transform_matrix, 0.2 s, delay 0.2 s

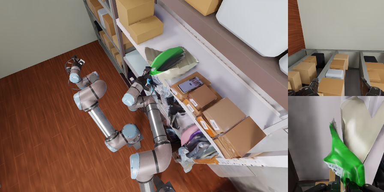R 335 530 605, 86 50 -8, -9 0 -100, 11. L -105 1182 349, 31 92 -23, 6 23 97, 78. Camera -21 34 1403, 23 37 -90, 85 -52 0
right matrix: 0.495 -0.085 0.865 0.335 -0.868 -0.002 0.496 0.530 -0.040 -0.996 -0.075 0.605; gripper: 0.011
left matrix: -0.947 0.059 0.315 -0.105 0.320 0.226 0.920 1.182 -0.017 0.972 -0.233 0.349; gripper: 0.078

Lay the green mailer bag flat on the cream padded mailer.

right matrix: 0.496 -0.086 0.864 0.334 -0.867 -0.005 0.498 0.530 -0.039 -0.996 -0.077 0.599; gripper: 0.000
left matrix: -0.947 0.059 0.315 -0.105 0.320 0.227 0.920 1.182 -0.018 0.972 -0.234 0.349; gripper: 0.079
